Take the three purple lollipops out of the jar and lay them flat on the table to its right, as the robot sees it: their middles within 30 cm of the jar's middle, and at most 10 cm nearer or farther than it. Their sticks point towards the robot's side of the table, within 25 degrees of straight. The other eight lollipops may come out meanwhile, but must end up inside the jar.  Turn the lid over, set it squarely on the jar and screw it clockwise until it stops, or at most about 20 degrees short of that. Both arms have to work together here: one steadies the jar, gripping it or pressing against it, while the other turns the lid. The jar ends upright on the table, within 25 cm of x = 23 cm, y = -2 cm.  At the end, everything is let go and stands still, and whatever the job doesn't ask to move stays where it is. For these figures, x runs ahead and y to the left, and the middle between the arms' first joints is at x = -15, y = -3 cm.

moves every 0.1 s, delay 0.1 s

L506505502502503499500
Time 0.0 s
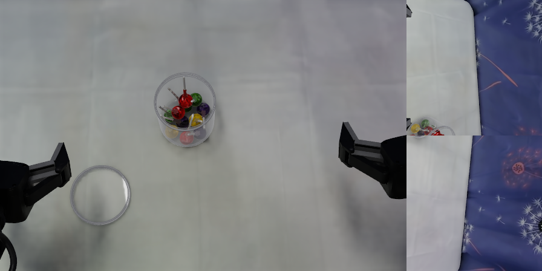C573 R561657306488559580598496517107e579650192 L443661299506561579600500493107e436650182

L512509504503506498500
L519520503504509498500
L525524506506512497500e469482482
L520523501502509498500e474487490
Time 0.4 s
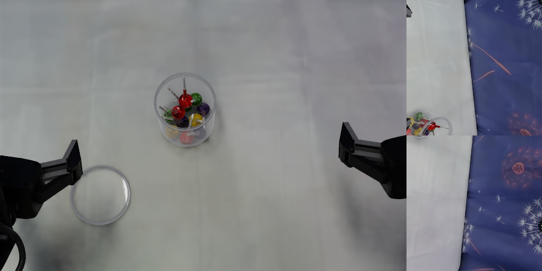C573 R561657306488559580598496517107e579650192 L449664302515554583599498483107e431648178

L518522502503509498500
L524521506507512496500
L518522502503509498500
L519522503503509498500
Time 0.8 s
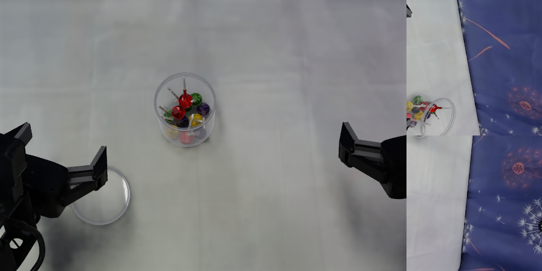C573 R561657306488559580598496517107e579650192 L458672304529547583595496469107e423644176

L525520507507512496500
L518519505504509498500
L518519505504509498500
L525519508507512497500
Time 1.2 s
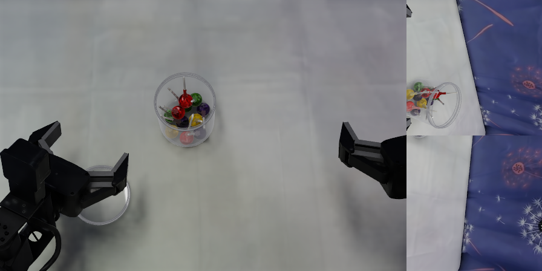C573 R561657306488559580598496517107e579650192 L466679306542539581589495456107e422644179

L518519505504508498500
L518518506505508497500
L523519508507511496500
L519519506504509498500
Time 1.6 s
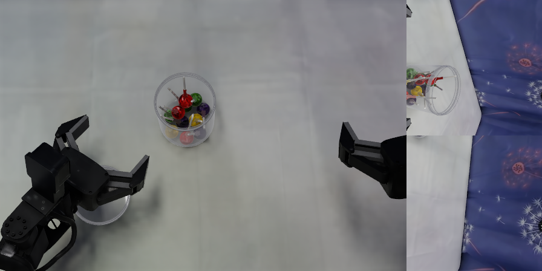C573 R561657306488559580598496517107e579650192 L475686309556530578582496443107e423647186

L515514507504507499500
L515512506505507498500
L514512505503506498500
L511510504502505499500
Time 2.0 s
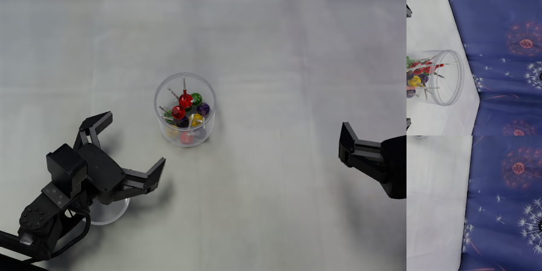C573 R561657306488559580598496517107e579650192 L481692311565524573575498434107e425650193

L509507504503504499500
L505504503502503499500
L504504502
L504503502501502499500
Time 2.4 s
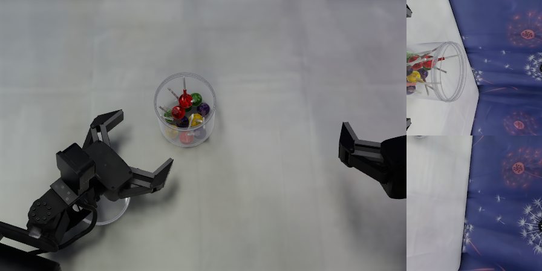C573 R561657306488559580598496517107e579650192 L484695313569521570571499430107e427652198

L506504502502503499500
L505504503502502499500
L505504502501502500500
L505503501501502500500
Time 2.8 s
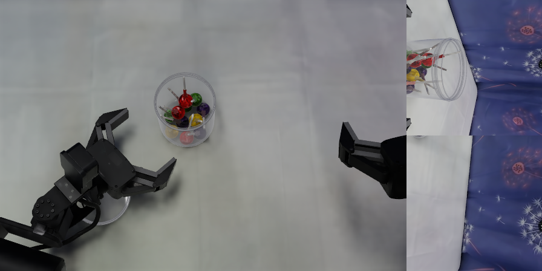C573 R561657306488559580598496517107e579650192 L486696313571518568569500428107e428653200

L503501501
Le496499504
Le495499503
hold
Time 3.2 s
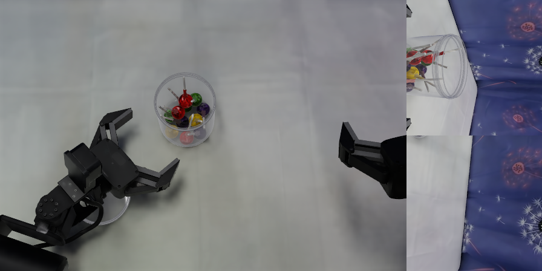C573 R561657306488559580598496517107e579650192 L487697313572518567568500427107e428653202

hold
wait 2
L505502506
L510505510
L519507517
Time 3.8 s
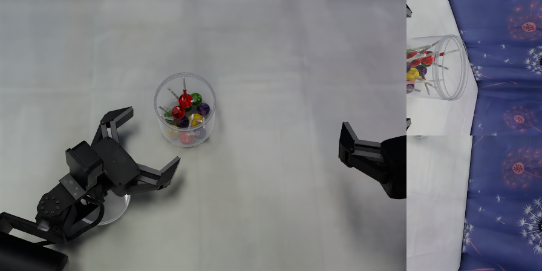C573 R561657306488559580598496517107e579650192 L488698315572518567568500427107e429653204

L522509520
L517505516
L513505512e503500519
L512505511e501499520
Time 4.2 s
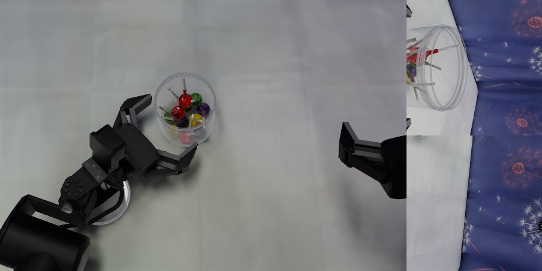C573 R561657306488559580598496517107e579650192 L495701322571517568569500428107e435655212

L513504510
L509503507
L507502505
L506502504
